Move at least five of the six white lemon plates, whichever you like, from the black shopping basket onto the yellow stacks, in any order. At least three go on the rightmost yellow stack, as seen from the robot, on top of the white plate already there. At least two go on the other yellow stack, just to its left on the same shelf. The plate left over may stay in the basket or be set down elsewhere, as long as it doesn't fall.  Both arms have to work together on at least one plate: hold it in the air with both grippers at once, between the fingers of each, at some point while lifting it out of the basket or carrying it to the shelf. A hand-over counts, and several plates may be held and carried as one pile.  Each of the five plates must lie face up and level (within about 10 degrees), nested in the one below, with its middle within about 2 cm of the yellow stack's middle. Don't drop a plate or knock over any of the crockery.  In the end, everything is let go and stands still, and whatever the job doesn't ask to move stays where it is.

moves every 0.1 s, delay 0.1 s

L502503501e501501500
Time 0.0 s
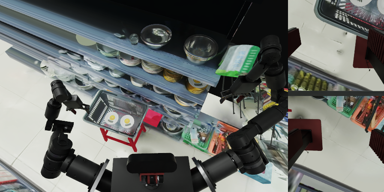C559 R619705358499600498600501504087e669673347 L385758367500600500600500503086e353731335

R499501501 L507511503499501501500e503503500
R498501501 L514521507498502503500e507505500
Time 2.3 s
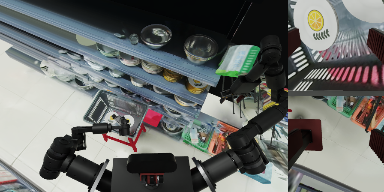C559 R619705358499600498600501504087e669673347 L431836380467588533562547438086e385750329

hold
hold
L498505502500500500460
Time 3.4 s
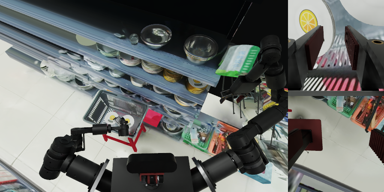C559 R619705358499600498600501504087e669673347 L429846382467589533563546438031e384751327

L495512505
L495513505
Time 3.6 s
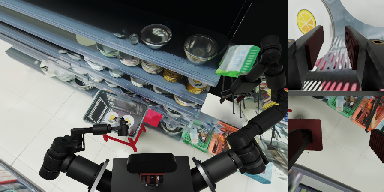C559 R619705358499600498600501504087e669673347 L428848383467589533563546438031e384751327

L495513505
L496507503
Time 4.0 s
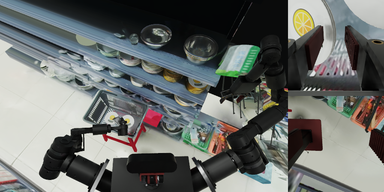C559 R619705358499600498600501504087e669673347 L426852385467589533563546438031e384752327

L498506502
L498504502
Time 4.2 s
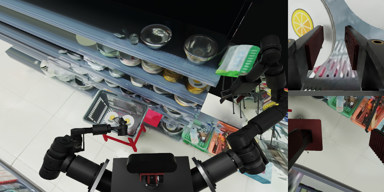C559 R619705358499600498600501504087e669673347 L426853385467588533563547438031e384752327

L499503501500500500470
L500503500500500500470
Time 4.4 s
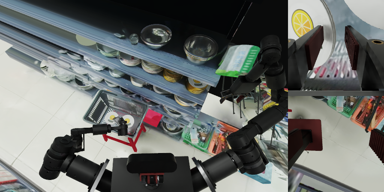C559 R619705358499600498600501504087e669673347 L426853386467588534562547437025e384752327

L497503498500500500482
L499501498499500500486
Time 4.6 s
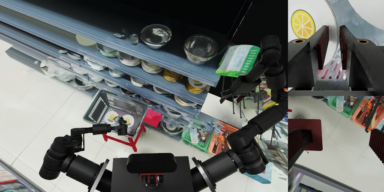C559 R619705358499600498600501504087e669673347 L425853387467588535562548438015e383751327

L499495498499500500486
L500489498500500500486
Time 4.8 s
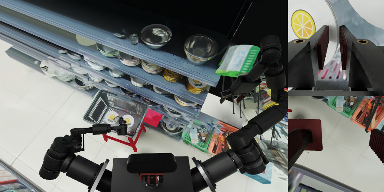C559 R619705358499600498600501504087e669673347 L425853387467588534562547437015e383751327

L500478499
L500468500
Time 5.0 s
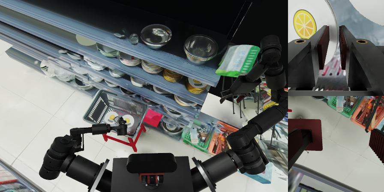C559 R619705358499600498600501504087e669673347 L425850385467588534562547437014e382751327

L500461500500500500488
L500457501500500500490
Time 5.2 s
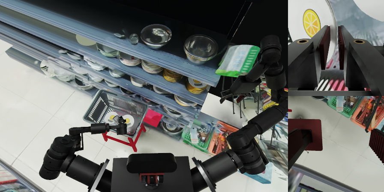C559 R619705358499600498600501504087e669673347 L425841385467588533562547437009e381750329

L501474501500500500492
L500492501500500500492
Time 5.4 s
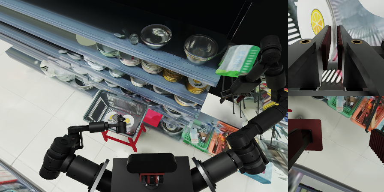C559 R619705358499600498600501504087e669673347 L426834385468589533562546437008e380749330

L500499500500500500493
hold
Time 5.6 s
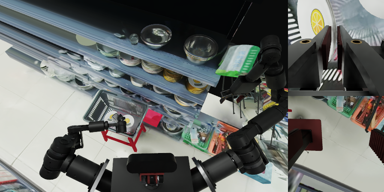C559 R619705358499600498600501504087e669673347 L426834385467589533562546437008e380748330

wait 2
L504494499500501500493
L507488498500503500493
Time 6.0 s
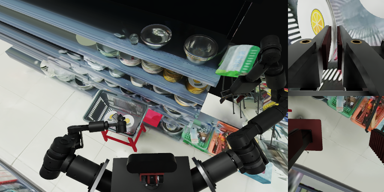C559 R619705358499600498600501504087e669673347 L426834385467589533562547437008e380748330

L515474496501507500493
L521463493501509500493
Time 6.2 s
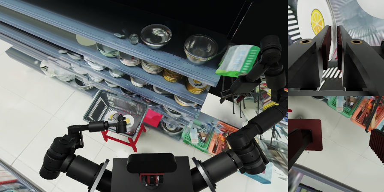C559 R619705358499600498600501504087e669673347 L428829384469588535559547434008e380748331

L524456493501511500493
L526453492501512501493
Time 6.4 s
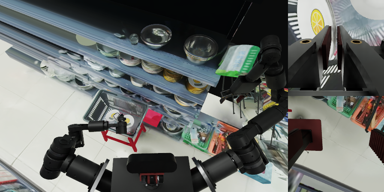C559 R619705358499600498600501504087e669673347 L433820382471588538553547430008e382746334

L527453491501512500493
L528453492501513500493
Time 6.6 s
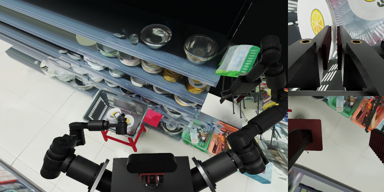C559 R619705358499600498600501504087e669673347 L436812381473587540548548427008e383745336

L529453492501513499493
L530453493500514499493
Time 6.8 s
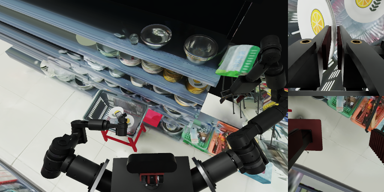C559 R619705358499600498600501504087e669673347 L444800379478587544538549422008e388742339

L532454494500515499493
L534454495500515499493e527490512
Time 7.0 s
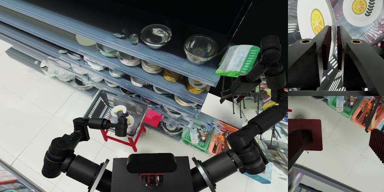C559 R619705358499600498600501504087e669673347 L450790377483587545529548418008e392740342

L535456495500516499493e530490511
L537457495500516499493
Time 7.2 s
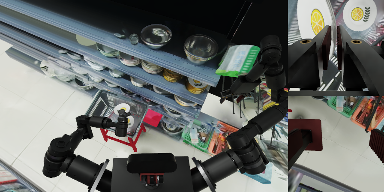C559 R619705358499600498600501504087e669673347 L455783377487588547521548415008e397738344

L539458497501517499493
L540459498503517499493
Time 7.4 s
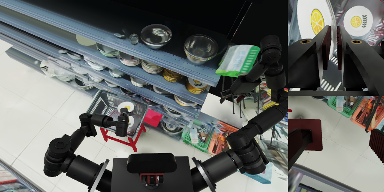C559 R619705358499600498600501504087e669673347 L463775376493588548510548413008e403735347

L541460498504517499493
L542461499504517499493
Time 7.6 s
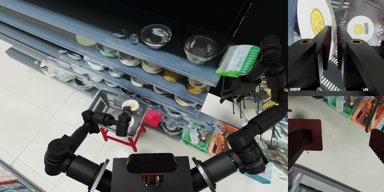C559 R619705358499600498600501504087e669673347 L471766375500587550499550413008e408730350

L542462500506517499493e526482506
L542463500507516498493e523483505
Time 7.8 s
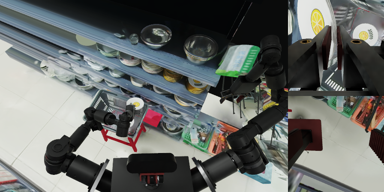C559 R619705358499600498600501504087e669673347 L479758375506585553488553416008e413726353

L543465500507516497493
L543465501508516497493
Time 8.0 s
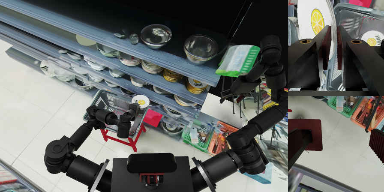C559 R619705358499600498600501504087e669673347 L491749376516581556476558422008e418721354

L542466502509514496493
L542467502510514495493
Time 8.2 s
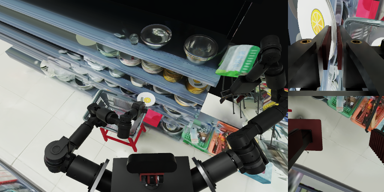C559 R619705358499600498600501504087e669673347 L497744376523578558471562427008e420718355

L542468503511514494493
L541468503511513493493
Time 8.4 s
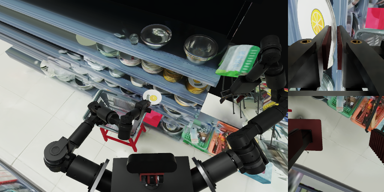C559 R619705358499600498600501504087e669673347 L507737376532573561466569436008e421714356

L540469504512511492493e501498500
L541469504512511491493e500502499
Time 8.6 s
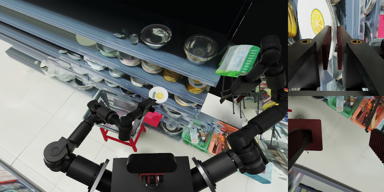C559 R619705358499600498600501504087e669673347 L518728378544563565464578449008e421713357

L541470503512510490493
L540470504512508490493
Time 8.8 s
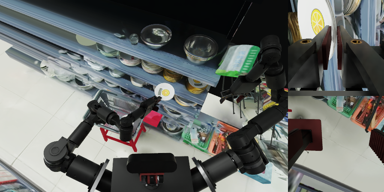C559 R619705358499600498600501504087e669673347 L525723378551556565466583456008e421713357

L538472504512507490493
L536474504511506490493
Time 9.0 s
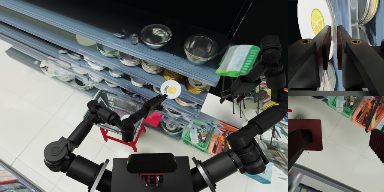C559 R619705358499600498600501504087e669673347 L533717379559546567470589466008e421713357

L525482503508503493493
L516488503505502496493e504508496
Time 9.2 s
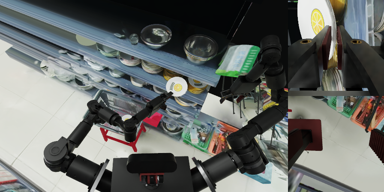C559 R619705358499600498600501504087e669673347 L540712380564537567474593474008e421713357

L508494501502501498493e502507496
L502499500
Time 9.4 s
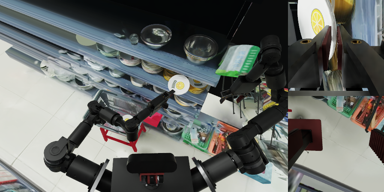C559 R619705358499600498600501504087e669673347 L543710381565533568476594477008e421714356

hold
hold
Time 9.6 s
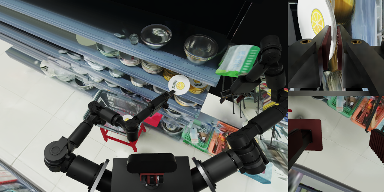C559 R619705358499600498600501504087e669673347 L543710381565533568477594477008e421714356

L499501520501497499493e495497503
L494504566503490497493e482489509
L483504602505485497493e473483513
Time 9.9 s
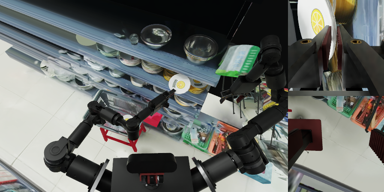C559 R619705358499600498600501504087e669673347 L543711391563530572481595476008e418713358

L479501589505487498493e477485510
L487499542503494499493e489492505
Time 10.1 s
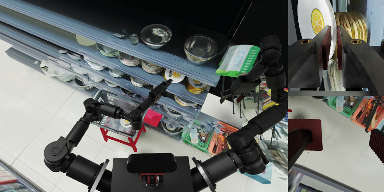C559 R619705358499600498600501504087e669673347 L537711413554527580485596478008e414710360

L497499509
hold
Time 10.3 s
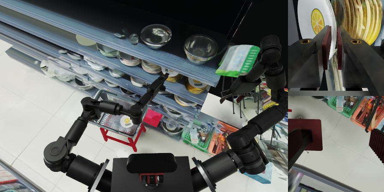C559 R619705358499600498600501504087e669673347 L536712415554526580485597479008e412709360

hold
hold
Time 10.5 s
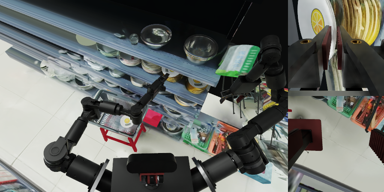C559 R619705358499600498600501504087e669673347 L536711415554526580485597479008e412709360

L502502504
L505503507
L506504508
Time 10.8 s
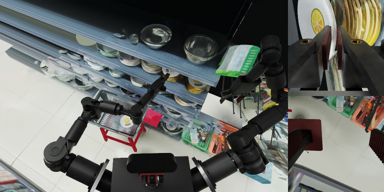C559 R619705358499600498600501504087e669673347 L537712416554526580485597479008e412709360

L506505508
L506504508
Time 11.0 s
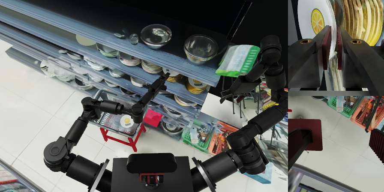C559 R619705358499600498600501504087e669673347 L538713418554526580485597479008e413709360

L506504508
L506504508
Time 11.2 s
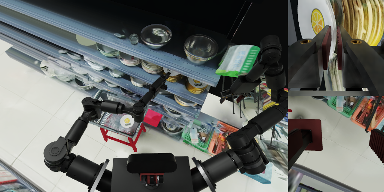C559 R619705358499600498600501504087e669673347 L539714419554526580485597479008e413709360

L506504508
L504503506
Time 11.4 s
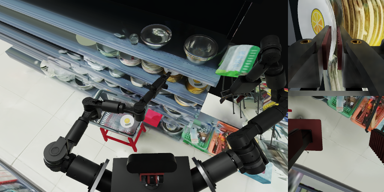C559 R619705358499600498600501504087e669673347 L541714421554526580485597479008e414709360

L502502503
L501500501499500500514
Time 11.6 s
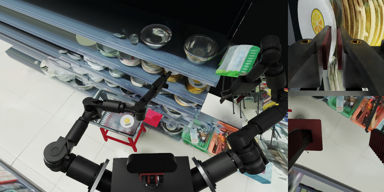C559 R619705358499600498600501504087e669673347 L541715422554526580485597479008e414709360

hold
L500498500500500500507
